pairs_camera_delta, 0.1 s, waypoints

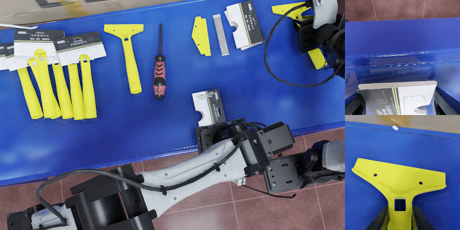R 325 -236 827, -25 -57 78, 94 -34 5, 22. L 102 36 785, -14 -22 97, -98 18 -10, 67. Camera 799, 0 -15 -99

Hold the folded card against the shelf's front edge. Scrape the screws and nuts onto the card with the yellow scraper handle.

R: position x=+1 y=+3 z=+2 rotation rx=-0.5 ry=+0.2 rz=-0.3 grip=-22 | L: position x=+16 y=+12 z=-9 rotation rx=-1.5 ry=+3.8 rz=+1.8 grip=-40
